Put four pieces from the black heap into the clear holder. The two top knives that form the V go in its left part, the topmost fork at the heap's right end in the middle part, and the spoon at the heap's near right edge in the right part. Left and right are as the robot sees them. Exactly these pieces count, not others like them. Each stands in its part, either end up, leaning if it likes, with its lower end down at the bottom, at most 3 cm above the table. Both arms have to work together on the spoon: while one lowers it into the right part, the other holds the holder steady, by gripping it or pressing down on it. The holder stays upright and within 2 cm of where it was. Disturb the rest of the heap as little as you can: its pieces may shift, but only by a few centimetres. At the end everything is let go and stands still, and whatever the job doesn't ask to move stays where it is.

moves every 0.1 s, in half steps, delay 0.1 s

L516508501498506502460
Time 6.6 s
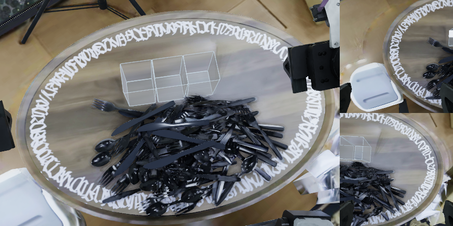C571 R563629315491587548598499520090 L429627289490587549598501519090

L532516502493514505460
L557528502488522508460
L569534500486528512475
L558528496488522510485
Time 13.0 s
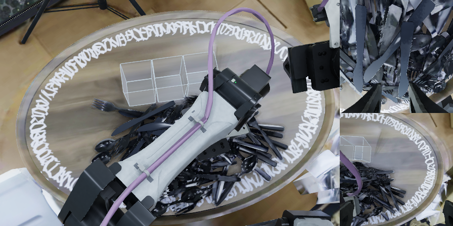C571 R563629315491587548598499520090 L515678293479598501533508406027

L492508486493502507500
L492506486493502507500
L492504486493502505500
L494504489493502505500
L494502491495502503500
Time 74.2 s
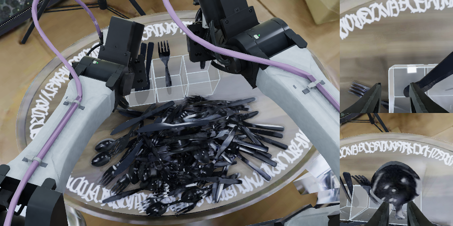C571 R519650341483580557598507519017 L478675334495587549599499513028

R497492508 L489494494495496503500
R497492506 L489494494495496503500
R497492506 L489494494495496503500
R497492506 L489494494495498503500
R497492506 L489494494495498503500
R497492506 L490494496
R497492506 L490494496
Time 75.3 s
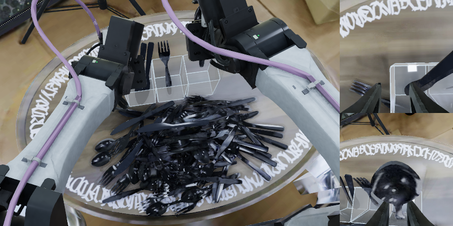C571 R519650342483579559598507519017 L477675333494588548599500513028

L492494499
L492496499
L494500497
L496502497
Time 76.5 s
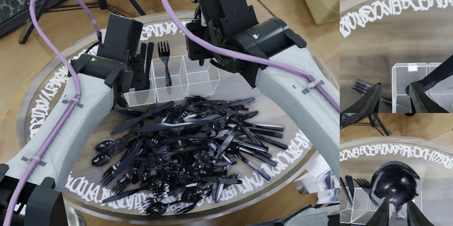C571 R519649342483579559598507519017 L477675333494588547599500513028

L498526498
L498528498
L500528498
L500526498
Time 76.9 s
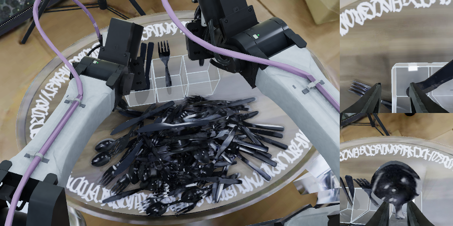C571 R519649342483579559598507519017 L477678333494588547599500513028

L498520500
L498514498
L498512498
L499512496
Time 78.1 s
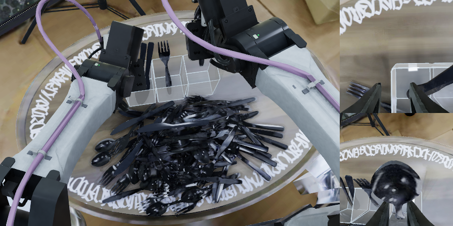C571 R519649342483579559598507519017 L477679333494588547599500513028

L498508498
L498506498
L500504498
L500504498
L500504498
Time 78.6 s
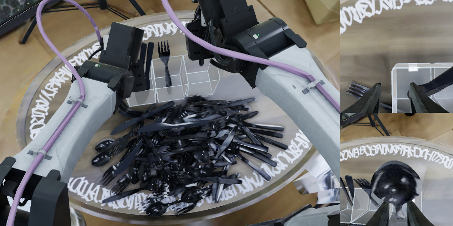C571 R519649342483579559598507519017 L476680333493588547599500514028

hold
hold
L500504498
L500504498
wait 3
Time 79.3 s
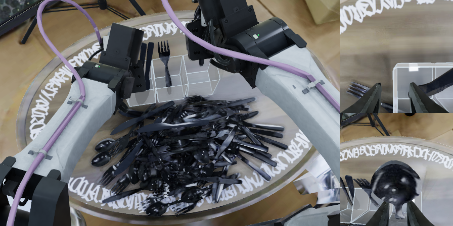C571 R519649342483579559598507519017 L476680333493588547599501514028

hold
L502502500500498500495
L502502500500498500495
L502500500500500500495
L502498500500500500495
L502498500500500500495
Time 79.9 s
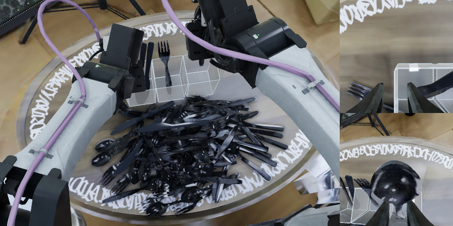C571 R519649342483579559598507519017 L476681333492588547599501515022

L502498500500500500495
L502498500500500500495
L502498500500500500495
L502496500500500500495
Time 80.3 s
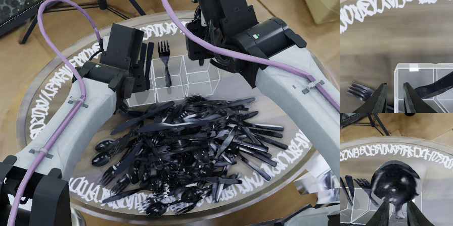C571 R519649342483579559598507519017 L476681333492588547599501515015

L504498501500500500495
L502498500500500500495
L504496501500500500495
L504496501500500498495
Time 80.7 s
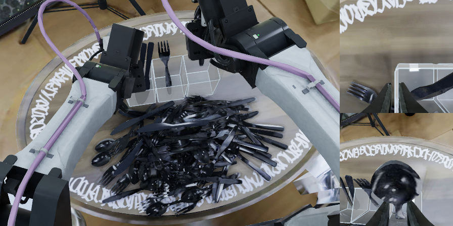C571 R519649342483579559598507519017 L476681333492588547599501515005

L502496500
L502496500
L502496500
L502496500
L502496500500500498508
L502496500
L502496500
hold
L502496500
L502496500
L502496500
L502496500
L502496500
L502496500
hold
L502496500
L502496500
hold
R501530496 L502496500
R503560494
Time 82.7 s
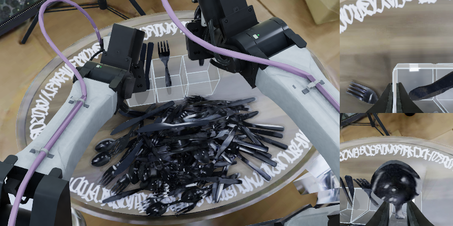C571 R519649342483579559598507519017 L476681333492588547599501515002

R503566492 L500496500
R504572490
R500564498
R500570498504498503490
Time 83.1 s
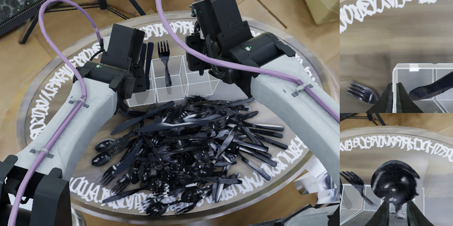C571 R520660341484580558598506519017 L476681333492588547599501515002

R500550498
R498540502
R497540504
R498548498
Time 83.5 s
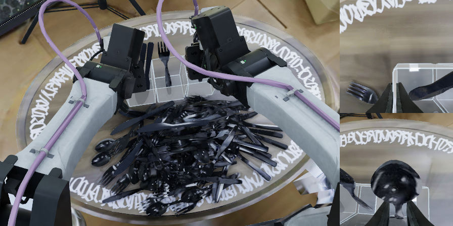C571 R520667341483579559598507519017 L476681333492588547599501515002

R501550496
R501542496
R501532496
R501530496
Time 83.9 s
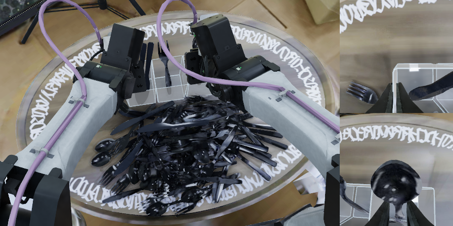C571 R519673341483579559598507519017 L476681333492588547599501515002

R501532494
R503534492
R504536490
R504530490
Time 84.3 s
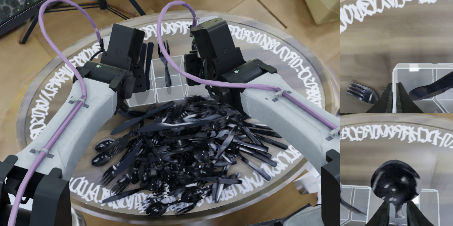C571 R519675341482578560598507519017 L476681333492588547599501515002

R504522490
R504518490
R504518490
R504518489
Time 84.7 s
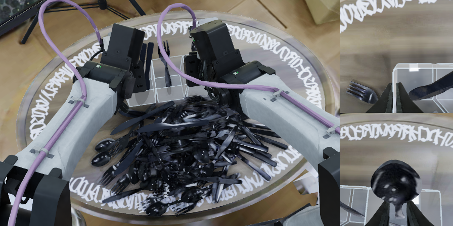C571 R519676341482578560598507519017 L476681333492588547599501515002

R504518489
R504520489
R504520489
R504520489
R504518489
R504518489
R504516489
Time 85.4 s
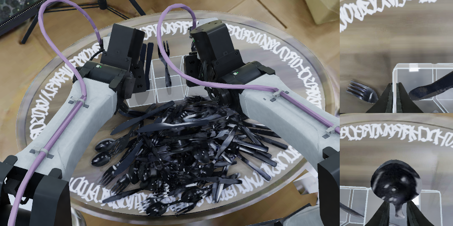C571 R519677341482578560598507519017 L476681333492588546599501515002

R504514490
R504514490
R504514490
R504514490
R504514490
R504512490
R504512490
R501510492
R501506494
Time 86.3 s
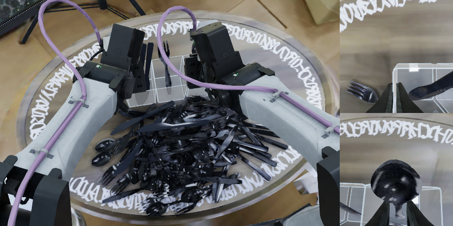C571 R520678341483579559598507520017 L476681333492588546599501515002

R501506494
R501506494
R501506494
R501506494
R501506496
R500504498
hold
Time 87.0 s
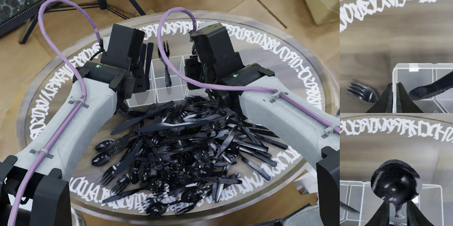C571 R520679340483579559598507520017 L476681333492588546599501515002

hold
R500500498500500500514
R500502498500500500514
R500500500500500500512
hold
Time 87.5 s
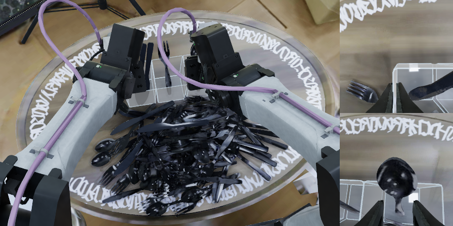C571 R520679340482579559598507520029 L476681333492588546599501515002

hold
hold
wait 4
R501490496 L502498502502500500529
R501480492 L502498502502500500529
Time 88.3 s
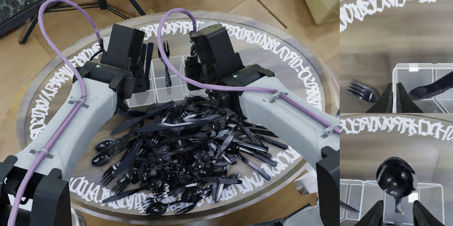C571 R520679340482579559598507520029 L476681333493588547599500515008

R504466487 L498504502500500502517
R506452479 L494518497495500503500
R509432473 L494512491491500505500
R509422471 L494500487491500505500
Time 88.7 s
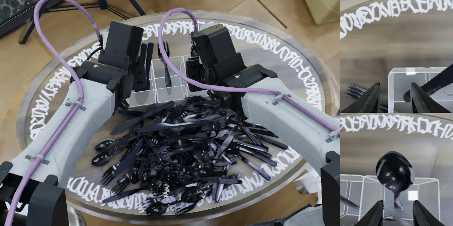C571 R521677338483580558598507520029 L477677335495586550599498514030

R514416466 L495474483491500505500
R519418459 L494456475489500506500
R535422451 L487442457487498506500
R546426447 L478438439484498507500
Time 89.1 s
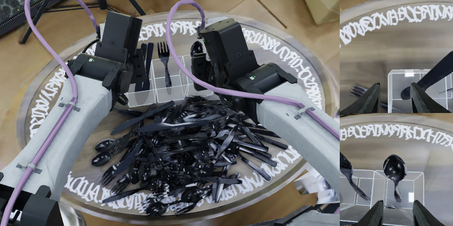C571 R523666334482578560598507520029 L478668335496585553599496514030

R549440452 L468460415482498509500
R546452459 L465480409480500509500
R535464465 L463502412480498509500
R523474474 L468530427476498510500
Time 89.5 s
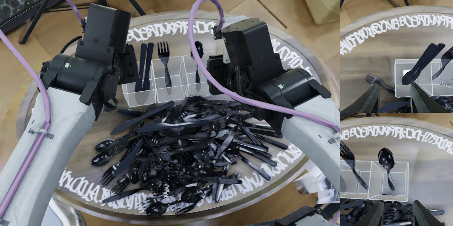C571 R529657329482578560598507520029 L475652327496583556599495514030

R518474477 L473544436476500510500
R518472481 L475546445476500510500
R517470483 L475542447478500510500
R517470485 L473536455480500509500
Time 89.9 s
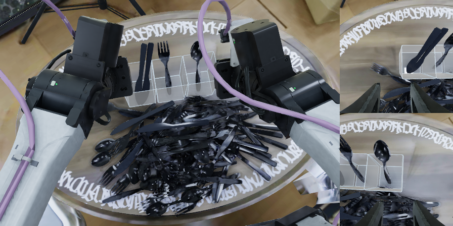C571 R531656326483580558598507520029 L473650321496584554599496514030

R512470488 L474538461480498509500
R510474490 L478542466480498509500
R510474490 L480544466480500509500
R512474488 L480544466480500509500
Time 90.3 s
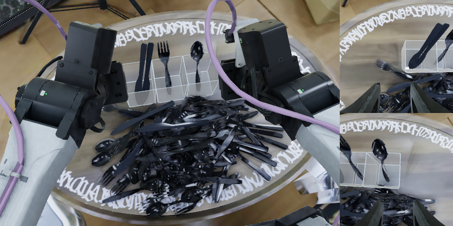C571 R533655325483580558598507520029 L471648317496584554599496514030

R512472488 L480542466480500509500
R510472490 L481542468482498509500
R508476491 L482544473480498509500
R505478493 L484548477480498509500
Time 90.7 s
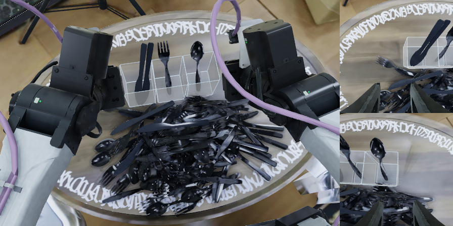C571 R535654324483580558598506520029 L470647314496584554599496514030

R503478492 L485548481483498507500
R503478494 L487546483483498507500
R503478494 L487546483483498507500
R503478494 L488544486483498507500
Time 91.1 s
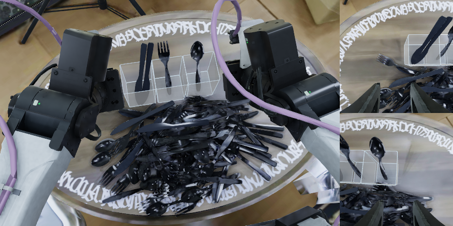C571 R535654324483580558598506520029 L470647313496584553599496514030

R503478494 L488544486483498507500
R503478494 L488544486483498507500
R503478494 L488544486483498507500
R503478494 L488544486483498507500
R503480496 L488542488484498507500
R502488498 L491536492487500506500
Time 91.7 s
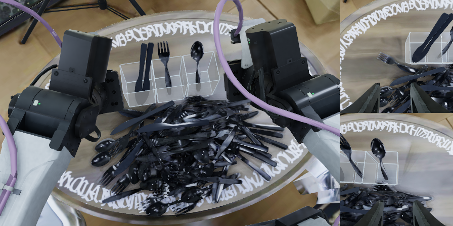C571 R535652323482579559598507520029 L470649312495586551599497514030

L492526497491500505500
L494516499495500503500
L496514499
L498514500
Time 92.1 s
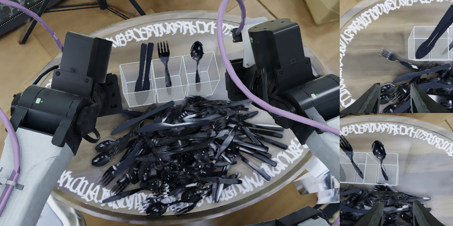C571 R535651323482579559598507520029 L469651312494587549599499514030

L498512502
L498512502
L498510502
L498510502
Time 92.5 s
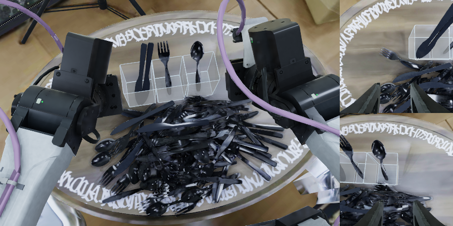C571 R535651323482579559598507520029 L469651311494587548599499514030

L498510502
L498510502
L498508502
L498508502
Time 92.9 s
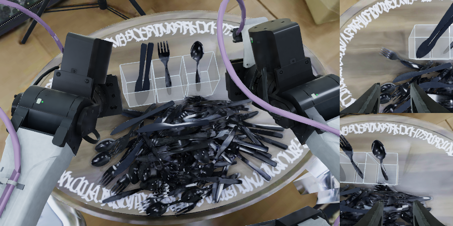C571 R535651323482579559598507520029 L469652311494587548599499514030

L500508502
L500506502
L498506502
L500506502
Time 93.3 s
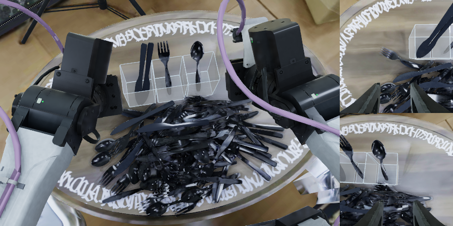C571 R535651323482579559598507520029 L469652311494587548599499514030

L500506502
L498506502
L500506502
L500506502
L498506502
L500506502
L498506502
L500506502
done
